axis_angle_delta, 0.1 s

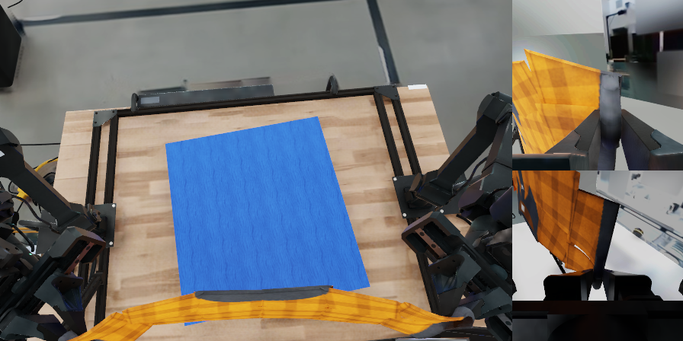R -281 -206 538, -54 71 45, -82 -57 -8, 11. L -263 230 534, -66 -74 11, -75 65 -9, 12. Camera -256 12 966, 38 -2 -92, -9 -100 -2

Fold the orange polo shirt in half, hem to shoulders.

right position: 0.0 -0.1 -0.3; rotation: 0.58 -0.81 -0.07 0.5; gripper: 0.0
left position: -0.3 0.3 0.1; rotation: -0.31 -0.83 -0.47 0.9; gripper: 0.0
